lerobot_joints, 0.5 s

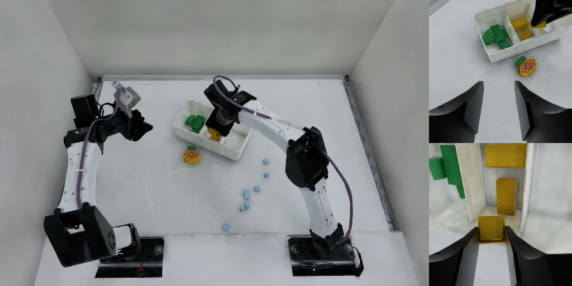R joints 40 126 114 -52 10 68, 400 34 116, 44 14 -89, -43 -84 -34, 31. L joints 12 73 63 -29 52 32, 344 256 244, 63 -68 -38, -72 -69 3, 41. Camera -173 42 969, 52 -1 -86, -1 -100 0
{"right_j1.pos": 40.2, "right_j2.pos": 125.7, "right_j3.pos": 113.7, "right_j4.pos": -51.9, "right_j5.pos": 10.5, "right_j6.pos": 68.0, "right_grip.pos": 33, "left_j1.pos": 12.3, "left_j2.pos": 73.2, "left_j3.pos": 62.7, "left_j4.pos": -29.3, "left_j5.pos": 52.3, "left_j6.pos": 32.1, "left_grip.pos": 43}

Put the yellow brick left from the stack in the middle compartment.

{"right_j1.pos": 41.0, "right_j2.pos": 130.0, "right_j3.pos": 110.4, "right_j4.pos": -43.9, "right_j5.pos": 14.4, "right_j6.pos": 66.8, "right_grip.pos": 0, "left_j1.pos": 12.4, "left_j2.pos": 73.9, "left_j3.pos": 62.0, "left_j4.pos": -27.7, "left_j5.pos": 55.5, "left_j6.pos": 33.7, "left_grip.pos": 42}
